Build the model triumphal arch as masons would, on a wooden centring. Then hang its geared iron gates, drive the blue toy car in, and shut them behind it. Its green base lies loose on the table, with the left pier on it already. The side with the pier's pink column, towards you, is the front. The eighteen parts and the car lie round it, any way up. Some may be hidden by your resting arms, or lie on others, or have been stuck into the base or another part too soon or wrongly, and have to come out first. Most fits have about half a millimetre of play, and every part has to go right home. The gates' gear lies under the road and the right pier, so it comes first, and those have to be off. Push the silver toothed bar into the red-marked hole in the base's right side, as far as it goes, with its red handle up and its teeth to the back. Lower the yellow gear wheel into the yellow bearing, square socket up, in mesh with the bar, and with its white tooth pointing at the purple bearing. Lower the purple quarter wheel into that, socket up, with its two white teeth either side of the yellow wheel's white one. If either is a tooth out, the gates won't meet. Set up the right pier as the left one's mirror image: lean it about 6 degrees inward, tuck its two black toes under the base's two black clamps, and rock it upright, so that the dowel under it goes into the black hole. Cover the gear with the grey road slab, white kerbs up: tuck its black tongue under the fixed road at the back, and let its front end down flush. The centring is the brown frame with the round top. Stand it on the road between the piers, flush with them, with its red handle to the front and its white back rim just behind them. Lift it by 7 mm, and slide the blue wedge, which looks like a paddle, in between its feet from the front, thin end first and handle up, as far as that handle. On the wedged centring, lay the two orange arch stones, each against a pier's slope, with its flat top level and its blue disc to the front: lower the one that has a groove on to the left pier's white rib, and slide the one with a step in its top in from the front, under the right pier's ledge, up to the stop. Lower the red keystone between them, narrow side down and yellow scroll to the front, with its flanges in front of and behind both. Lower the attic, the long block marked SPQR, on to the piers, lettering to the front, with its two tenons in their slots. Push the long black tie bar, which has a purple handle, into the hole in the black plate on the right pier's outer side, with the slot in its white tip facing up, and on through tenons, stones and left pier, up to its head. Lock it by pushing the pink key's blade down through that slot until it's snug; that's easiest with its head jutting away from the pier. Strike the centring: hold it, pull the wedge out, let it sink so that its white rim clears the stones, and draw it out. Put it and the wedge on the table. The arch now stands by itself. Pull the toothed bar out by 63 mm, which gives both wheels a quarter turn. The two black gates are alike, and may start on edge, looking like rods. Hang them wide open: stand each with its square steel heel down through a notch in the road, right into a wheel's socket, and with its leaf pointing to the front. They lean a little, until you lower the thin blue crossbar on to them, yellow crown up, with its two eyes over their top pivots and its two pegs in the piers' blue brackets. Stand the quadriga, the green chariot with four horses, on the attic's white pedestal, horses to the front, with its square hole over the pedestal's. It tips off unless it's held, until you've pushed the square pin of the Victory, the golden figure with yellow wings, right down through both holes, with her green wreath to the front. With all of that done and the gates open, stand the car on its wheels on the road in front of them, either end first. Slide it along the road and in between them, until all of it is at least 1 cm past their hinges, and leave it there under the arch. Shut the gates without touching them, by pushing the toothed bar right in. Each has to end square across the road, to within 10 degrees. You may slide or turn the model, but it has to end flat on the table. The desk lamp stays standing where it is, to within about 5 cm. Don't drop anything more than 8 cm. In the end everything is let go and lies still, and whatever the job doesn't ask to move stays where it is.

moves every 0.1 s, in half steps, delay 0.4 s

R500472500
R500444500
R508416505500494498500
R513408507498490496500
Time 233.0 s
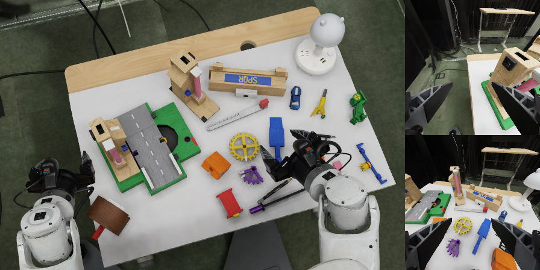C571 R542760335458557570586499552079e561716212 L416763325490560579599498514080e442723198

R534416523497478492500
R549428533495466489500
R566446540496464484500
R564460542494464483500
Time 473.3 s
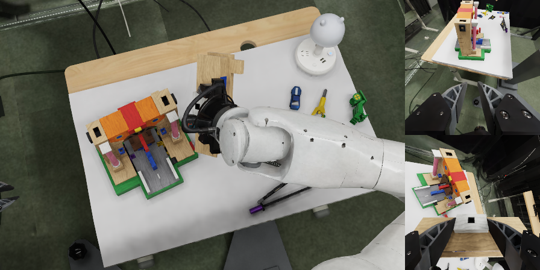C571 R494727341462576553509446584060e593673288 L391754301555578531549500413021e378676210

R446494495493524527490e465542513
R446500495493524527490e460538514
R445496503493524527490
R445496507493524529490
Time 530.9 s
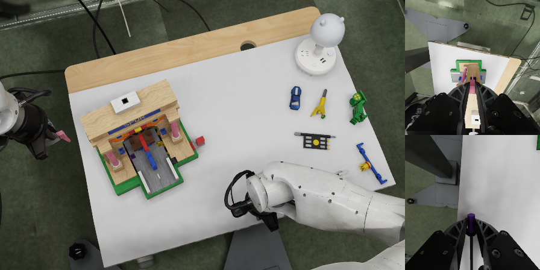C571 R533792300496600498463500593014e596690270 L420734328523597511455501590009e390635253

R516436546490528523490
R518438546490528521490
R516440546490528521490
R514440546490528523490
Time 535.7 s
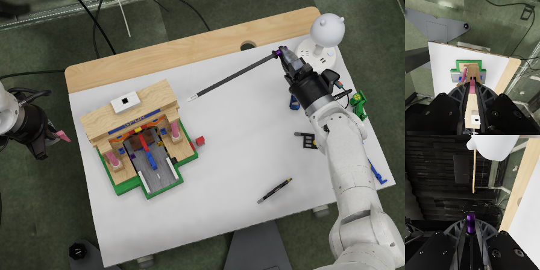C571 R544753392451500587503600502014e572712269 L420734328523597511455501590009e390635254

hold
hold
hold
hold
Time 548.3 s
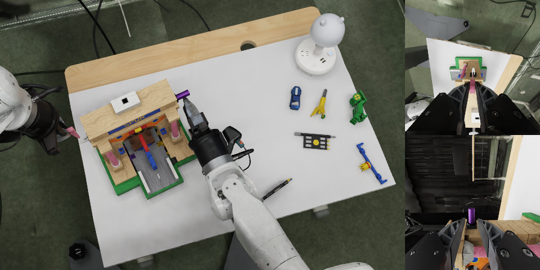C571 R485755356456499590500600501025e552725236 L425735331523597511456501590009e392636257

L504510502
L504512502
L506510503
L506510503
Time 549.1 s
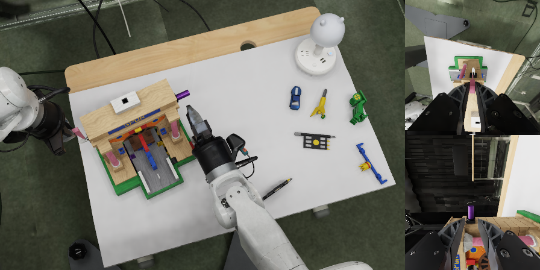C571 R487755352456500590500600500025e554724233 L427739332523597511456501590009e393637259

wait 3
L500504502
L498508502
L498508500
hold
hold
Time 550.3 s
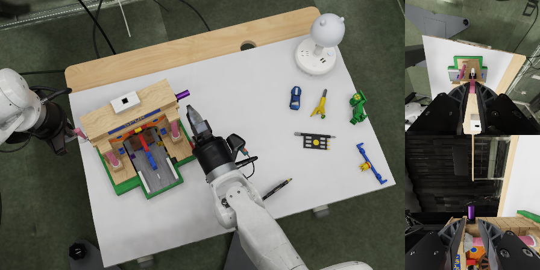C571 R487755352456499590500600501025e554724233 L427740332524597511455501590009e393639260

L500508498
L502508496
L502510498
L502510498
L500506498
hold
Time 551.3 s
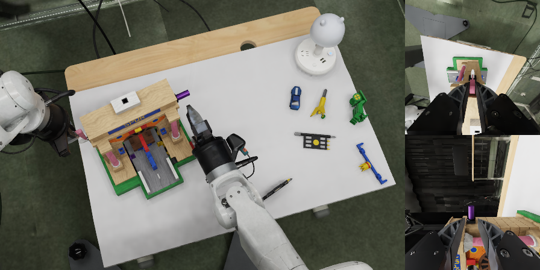C571 R487755352456499590500600501025e554724233 L427743332522597511455500589009e394640261

L502516500
L502516500
L502516500
L500516500
L500516502
L500516502
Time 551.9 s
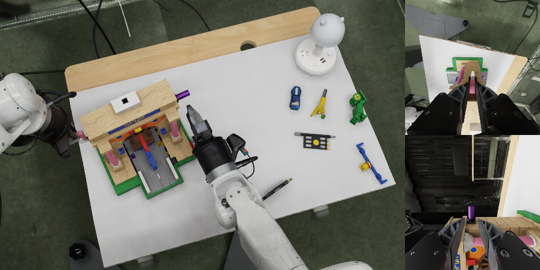C571 R487755352456499590500600500025e554724233 L427745332522597511455500589009e394641261

L500510500
L500510500
L502514500
L502514500
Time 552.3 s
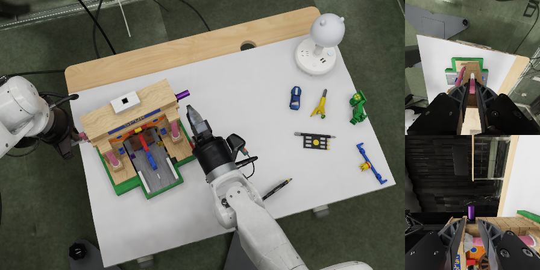C571 R487755352456499590500600501025e554724233 L427748333522597511455500589009e394643262

L500508500
L500508498
L502508498
L502506500
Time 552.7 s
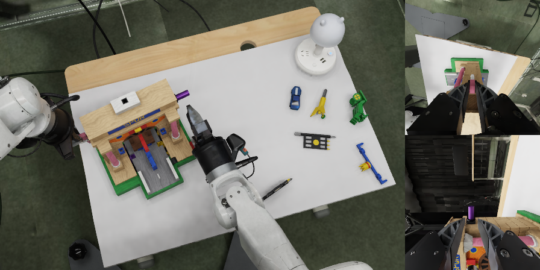C571 R487755352456499590500600501025e554724233 L427750333522597511454500589009e395644263

L500506500
L500506500
L502506498
L502506498
L500506500
L500506500
L502506498
L502506498
L500506500
L500504500
L500502500
L500502500500500500514
L500502500500500500513
L500502498500500500510
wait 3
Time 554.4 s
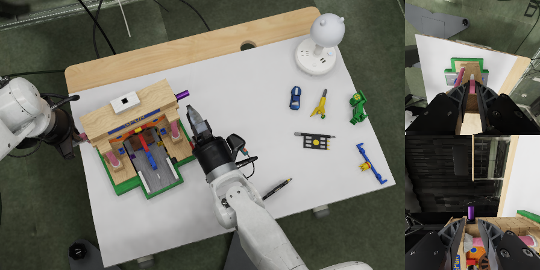C571 R487755352456499590500600501025e555724233 L427750333522597511454500589015e395644263

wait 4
R512502475505496492500
R525506450511490487500
R523514448516484477500
R514518459519482474500
R507512473521480474500
R504516476519480472500
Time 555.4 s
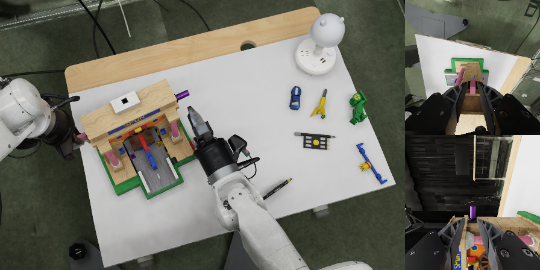C571 R489754349454498589502600504025e557723232 L428750332522597511454500589021e395644263

R504514478521480472500
R502510480523480474500
R502512484523480474500
R501510486523480474500
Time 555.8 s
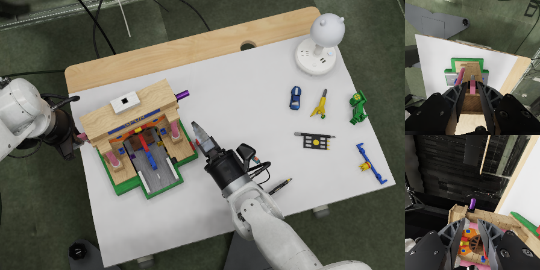C571 R491756342443495582518597519025e565721231 L428750333522597511454500589021e395644263

R501510488523480474500e518494520
R499508490523480474500e516494520
R499508490522482476500
R499508490522480476500
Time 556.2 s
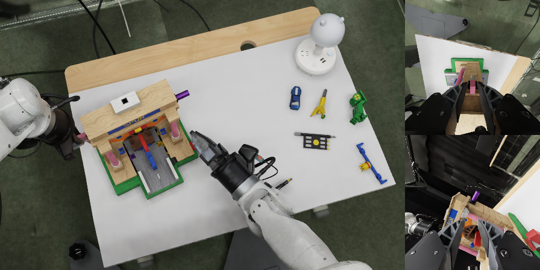C571 R491758337431494572531587537025e571719235 L428750333522597511454500589021e395644263

R497512490522480476500
R499510492524480476500
R497510490522480476500
R497508492523480474500
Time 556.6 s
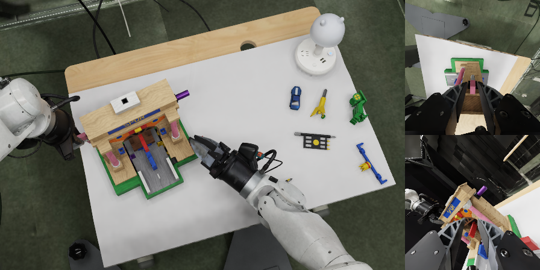C571 R490760334420496560539573556025e575717239 L428750333522597511454500589021e395644263

R497508492524480476500
R497506494524480476500
R497508492522480476500
R497506494524480476500
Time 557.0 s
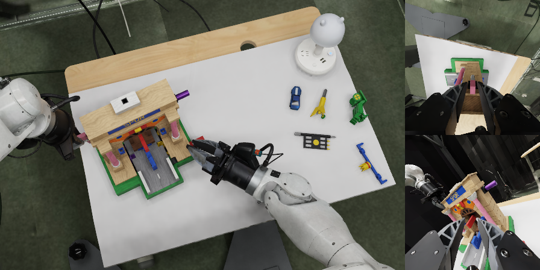C571 R489762331412502548541556572025e579715245 L428750333522597511454500589021e395644263

R497508494524480476500
R496506496524480476500
R496506496524480478500
R496506496526480478500e504492516
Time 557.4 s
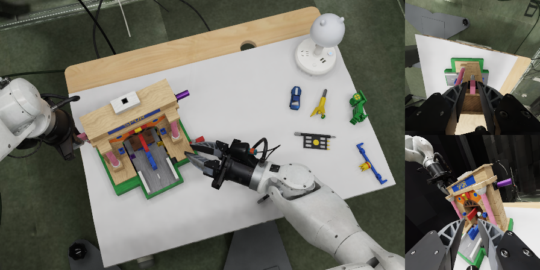C571 R488764329407511535537536586025e582713249 L428750333522597511454500589021e395644263

R496506496526480476500
R495504493524480478500
R494506495524482478500
R496506496524482478500
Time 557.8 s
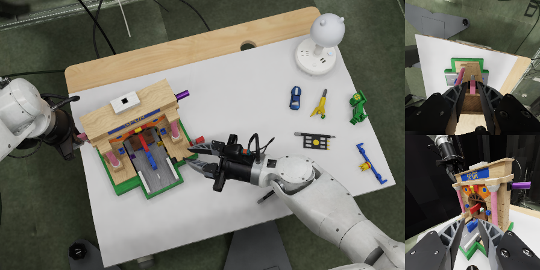C571 R487766327405521524527515595025e584710254 L428750333522597511454500589021e395644263

R494506495524480478500
R496506496526480476500
R494504497526482478500
R494504495526482478500
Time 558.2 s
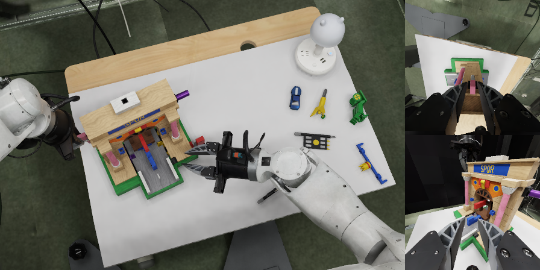C571 R486768324407533515514494599025e585708257 L428750333522597511454500589021e395644263

R494506495526482478500
R494506495526480478500
R494506495526480478500
R492506495526482478500
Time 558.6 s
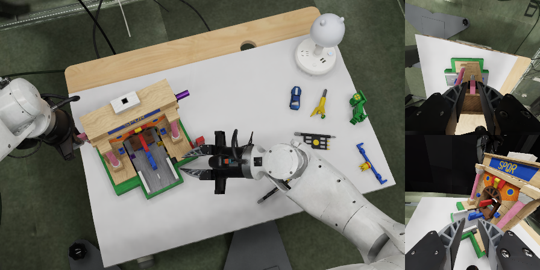C571 R485770323412546509497475597025e587706260 L428750333522597511454500589021e395644263

R492504495526482478500
R492504495526482480500
R494504495526482480500
R495506493526482478500
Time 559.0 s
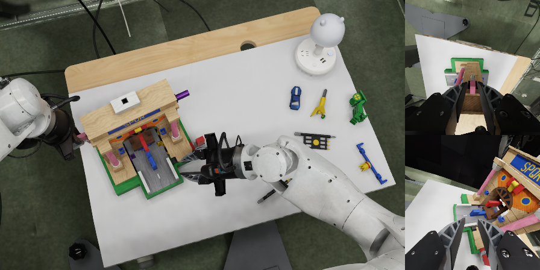C571 R485772321419558507479460589025e587704263 L428750333522597511454500589021e395644263

R492504495528482479500e494504503
R492502495528482481500e494504503
R489504491526482482500
R489506489526482480500
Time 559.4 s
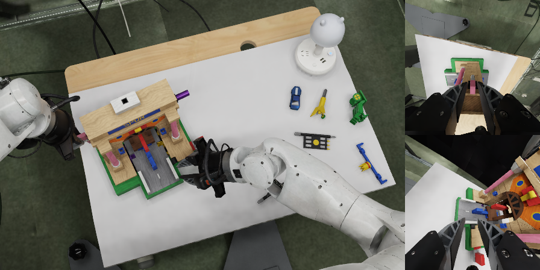C571 R484774319428569509460449576025e587703265 L428750333522597511454500589021e395644263

R489504493528482481500
R487504493528482483500
R486504495528482483500
R487504493528482481500
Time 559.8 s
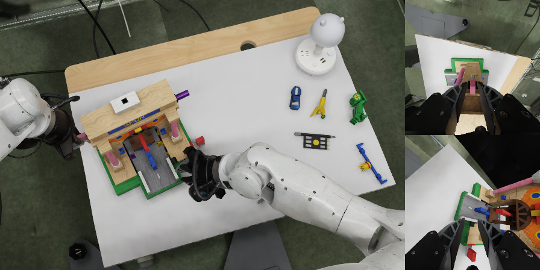C571 R484776318438577515443443559025e586704267 L428750333522597511454500589021e395644263

R486502495528484483500
R484502495528484485500
R487504493528482483500
R485506493528482483500
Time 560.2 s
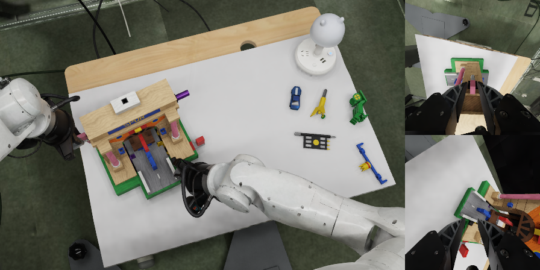C571 R483778317448582524428443539025e585704268 L428750333522597511454500589021e395644263

R484504495530484485500
R484504495530484485500
R486506495530484483500
R486506497530484485500
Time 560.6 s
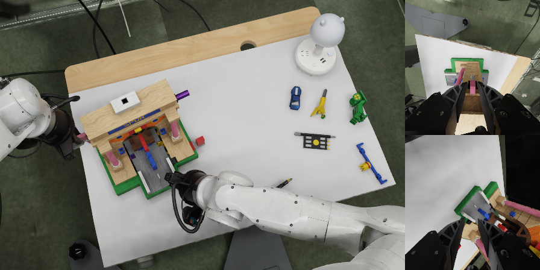C571 R481780315457582536415449515025e582706270 L428750333522597511454500589021e395644263

R484506496530484485500
R486506497530484485500
R482504498531484487500
R484506500532484485500
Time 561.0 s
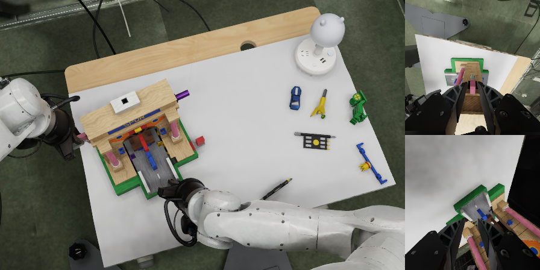C571 R480781315461579548410457497025e579708270 L428750333522597511454500589021e395644263

R482508500532484485500
R480506502531484487500e475518492
R480508504531486487500e473518491
R480512502529486487500
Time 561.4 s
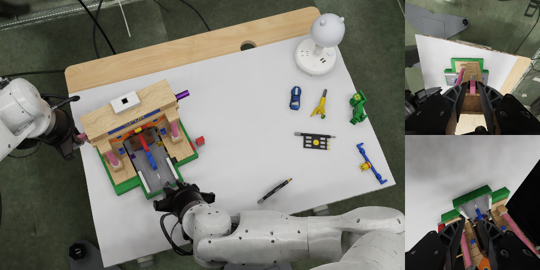C571 R477782315464569562407473476025e574710270 L428750333522597511454500589021e395644263

R475508508523488492500
R476502518515492495500
R478498518510494497500
R481498514508496499500
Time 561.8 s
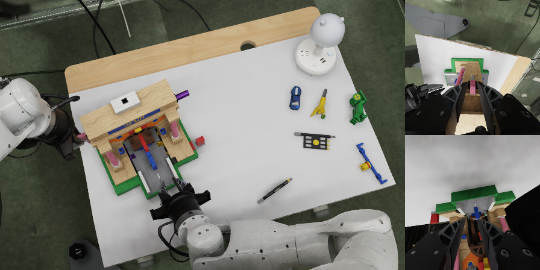C571 R475783316463559572408488463025e570713270 L428750333522597511454500589021e395644263

R483500510506496499500
R485500509506496499500
R485498509506496499500
R485500509506496499500
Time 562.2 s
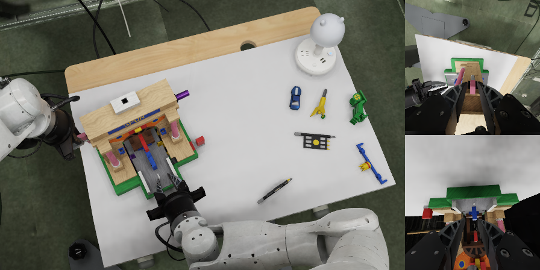C571 R472784319462553576410496457025e566714270 L428750333522597511454500589021e395644263

R485500509506496499500
R490498503
R494498499
R496498500
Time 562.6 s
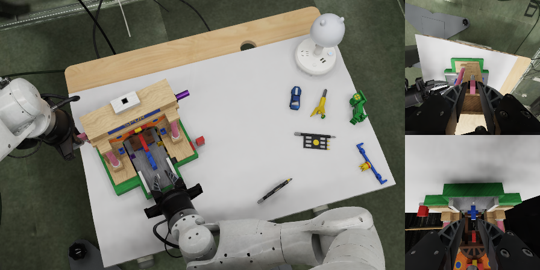C571 R470784321461550577410499456025e564715271 L428750333522597511454500589021e395644263

R496498500
R496498500
R496498500
R496498500
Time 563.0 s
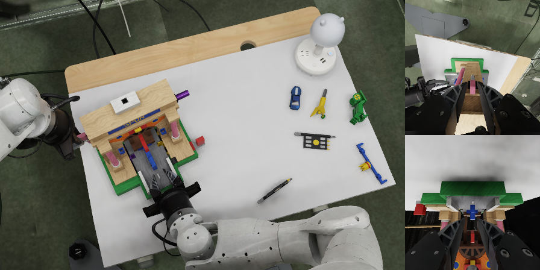C571 R469784321461549578411501455025e563715271 L428750333522597511454500589021e395644263

R496498500
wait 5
L498486500
L494474497
L490456497
L486444495
L490454499507500487500
L496472502514500475500
L496492498515500471500
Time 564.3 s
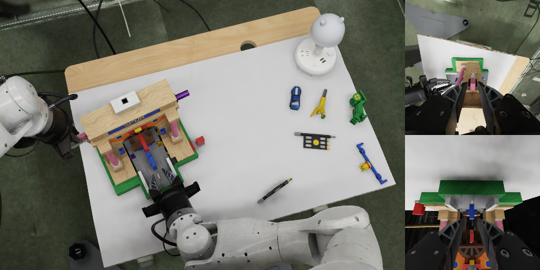C571 R468784321460549578411501454025e563715271 L427747332522597511454501589021e394642261

L502498498515500471500
L500502498508498483500
hold
L504498502
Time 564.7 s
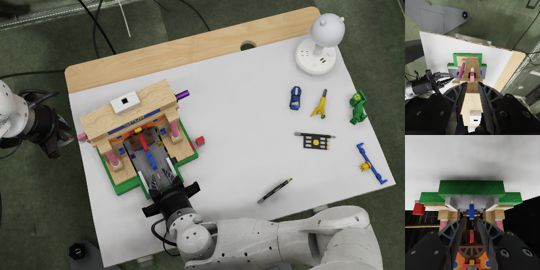C571 R468784321460549578411501454025e563715271 L425739332533593517455500589021e389640255

hold
hold
hold
Le491526491
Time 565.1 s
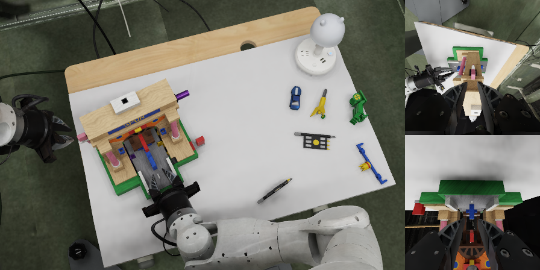C571 R468784321460549578411501454025e563715271 L425739331542588521454500589021e386644251

Le482552478
Le480566474
L506500501e486570477
L506500501e492572479
L504500500e498572480
L504502500e502574482
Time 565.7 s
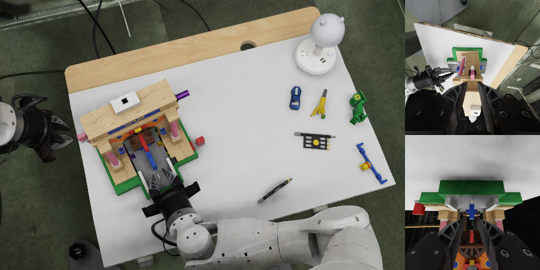C571 R468784321460549578411501454025e563715271 L425739331541589521455500589021e384649248

L504502500e507574485
L504502500e513574487
L506502501e515560493
L506502501
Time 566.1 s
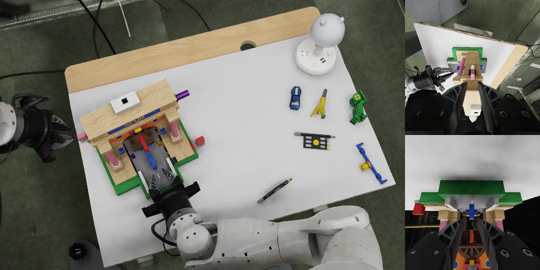C571 R468784321460549578411501454025e563715271 L425739332541589521455499589021e382663244

L504502500
hold
hold
L514510483498486500500
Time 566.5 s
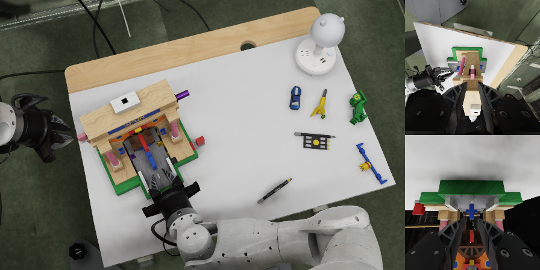C571 R468784321460549578411501454025e563715271 L425739332542588522454500589021e384675241

L525516468496472502500
L536522455496468500509
L538520457498466500509
L538522457496464500509
L540520460496466500505
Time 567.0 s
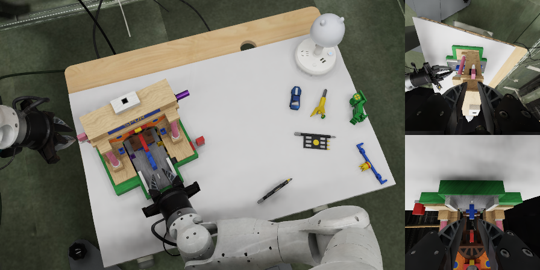C571 R468784321460549578411501454025e563715271 L427740330540588524447500585021e384677238

L538520463496466500507e492494477
L535522467496466500505
L533524473496464504507
L536522475496464502505
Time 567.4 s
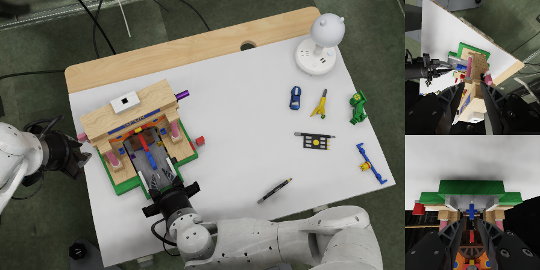C571 R468784321460549578411501454025e563715271 L433744323532589533426502567032e383682229

L542524480496464500507
L544522486496464500505e521532516
L543520496498464500506e519518532
L538520502498466502500
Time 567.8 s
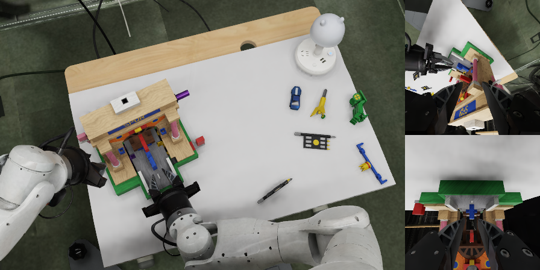C571 R468784321460549578411501454025e563715271 L439748319522590538411502546041e383683227

L539520508496466500500
L539522510496466498500
L537522518496466500500
L536524520496464500500e547528551
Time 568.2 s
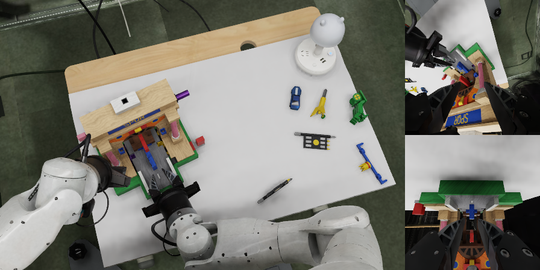C571 R468784321460549578411501454025e563715271 L446752317510591541402502519048e388690231

L538522526498464500500e551520557
L535520531498466502500
L533520535496466502500
L529520531496470500500
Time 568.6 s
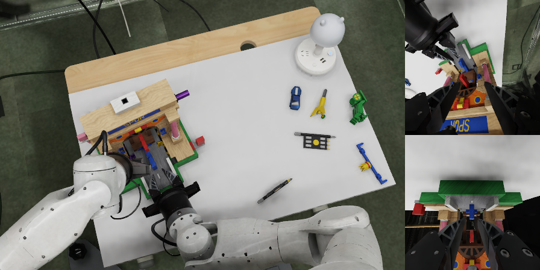C571 R468784321460549578411501454025e563715271 L453756320499592540400502493049e397698238

L520514524498478500500e532494541
L508516519500486500500e515486534
L500516516500492502500
L501518510500494502500
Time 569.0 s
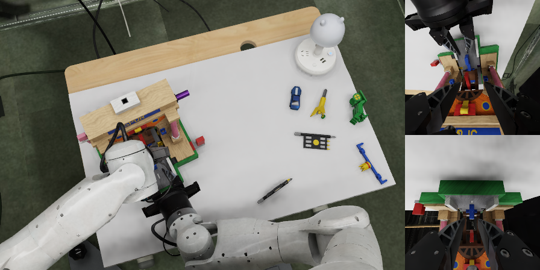C571 R468784321460549578411501454025e563715271 L460760326489592537405501468049e408702248

L503514510
L503514508500496500500e502486518
L501512506e500482522
L499510510500496502500
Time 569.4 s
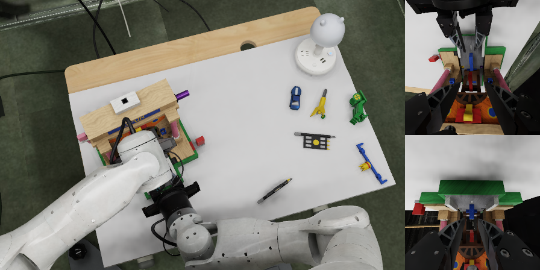C571 R468784321460549578411501454025e563715271 L462764330485593535409501459049e412702254

L501510508
L502506504
Le497492508
Le497492508
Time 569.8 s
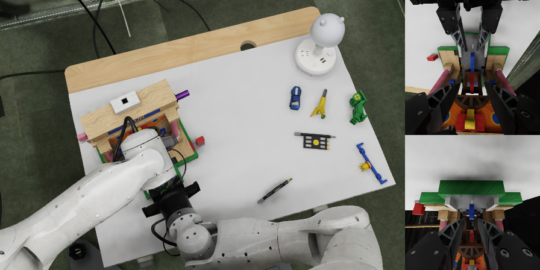C571 R468784321460549578411501454025e563715271 L462767332484593534410501456049e413700256

hold
hold
hold
hold
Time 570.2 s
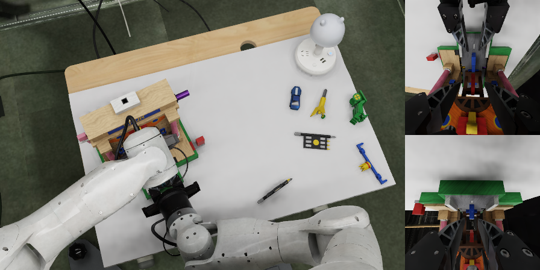C571 R468784321460549578411501454025e563715271 L463767332484593534411501455049e414700258

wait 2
L498512504500500500474
L495524508500500502474
L495530508500500502485
L499528506
L500520504e503490512
